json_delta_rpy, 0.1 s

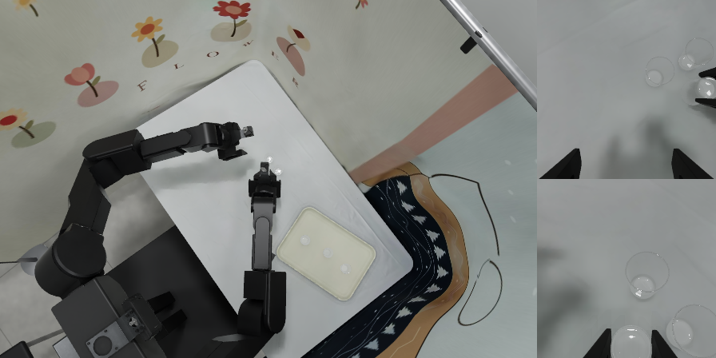R 532 169 51, 46 58 -67, 79 -61 2, 26. L 518 276 124, 49 -25 -84, -44 -90 1, 59. Camera 389 -47 1421, 10 14 -99, 81 -59 0

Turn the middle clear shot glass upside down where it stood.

{"right": {"position": {"x": 0.1, "y": 0.4, "z": 0.2}, "grip": 0.20}, "left": {"position": {"x": -0.4, "y": 0.1, "z": -0.4}, "grip": 0.60}}
